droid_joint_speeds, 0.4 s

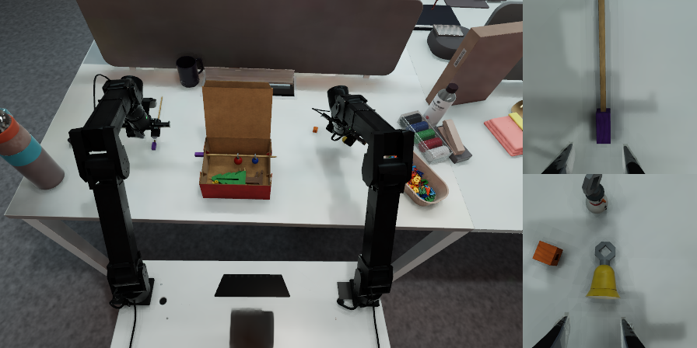R joints 7 126 102 -45 22 47, 507 -307 48, 35 -32 -88, -70 -72 -2, 34. L joints 7 128 112 -61 1 4, 480 353 55, 20 1 -98, 5 -100 0, 31. Camera -182 -1 871, 54 -2 -84, 0 -100 3

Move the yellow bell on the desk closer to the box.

[0.01, 0.00, -0.02, 0.02, 0.03, -0.01, 0.61, 0.00, 0.00, 0.00, 0.00, 0.00, 0.00, 0.66]
